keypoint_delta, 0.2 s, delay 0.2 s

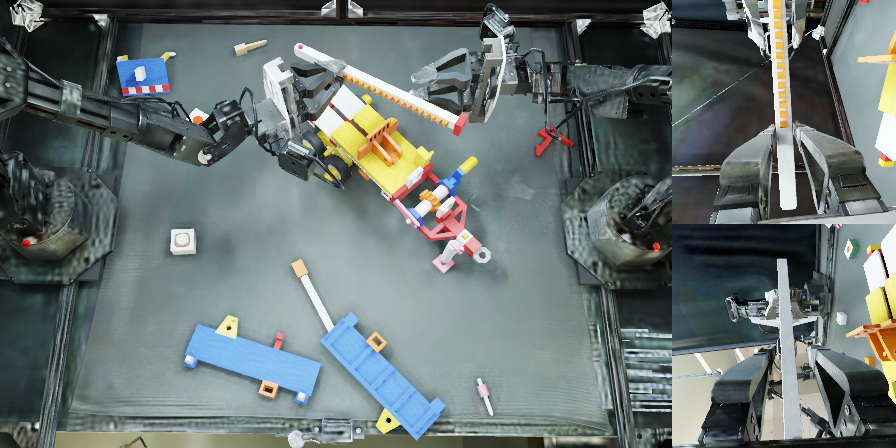R 119 759 496, -100 5 2, 4 100 -7, 31. L 7 763 521, 87 1 50, 3 100 -8, 16. Camera 993, 0 93 35, 100 0 0

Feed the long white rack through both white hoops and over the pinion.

R498498501500495499500504499 L500502500499486502500518499
